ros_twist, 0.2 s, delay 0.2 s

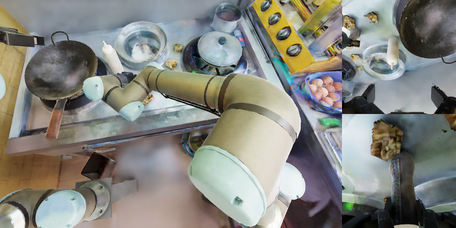R 522 94 119, 56 -43 -71, 61 80 0, 41. L 498 380 427, 60 -30 -74, 45 89 0, 88. Camera 74 12 774, 35 -5 -94, -13 -99 0

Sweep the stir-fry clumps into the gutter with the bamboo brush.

right_twist: {linear: {x: -0.049, y: 0.002, z: 0.001}, angular: {x: 0.00, y: 0.00, z: 0.00}}
right_gripper: {position: 0.001}
left_twist: {linear: {x: 0.000, y: 0.000, z: 0.000}, angular: {x: 0.00, y: 0.00, z: 0.00}}
left_gripper: {position: 0.088}
